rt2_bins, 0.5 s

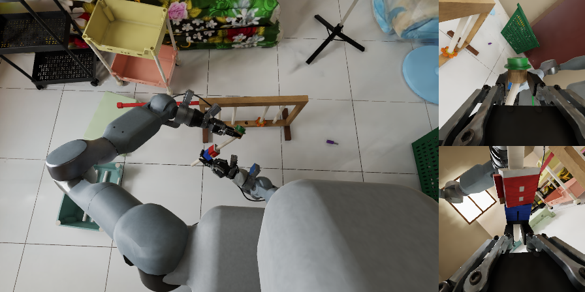R 297 201 216, 33 91 23, 77 -11 -63, 15. L 377 60 333, -18 -93 -31, -61 -14 78, 36. Camera 75 114 1201, 28 1 -96, 6 -100 0

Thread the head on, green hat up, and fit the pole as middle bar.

0 128 128 128 128 128 128 255 124 129 127 133 119 115 255
